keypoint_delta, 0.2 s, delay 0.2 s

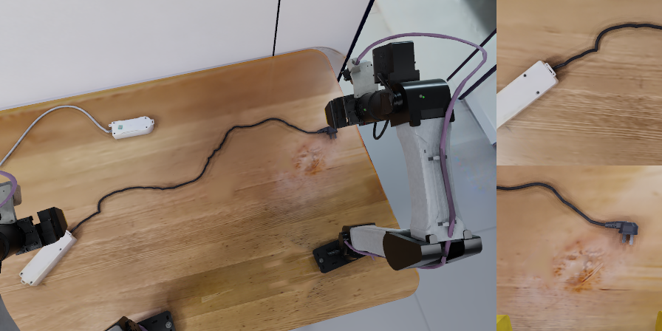R 229 623 380, -18 88 45, 96 6 28, 69. L -439 633 113, -17 90 40, 94 3 33, 89. Camera 942, 0 93 37, 100 0 0

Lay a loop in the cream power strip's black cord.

R508564552518503512505529415 L449556510515522433513506502
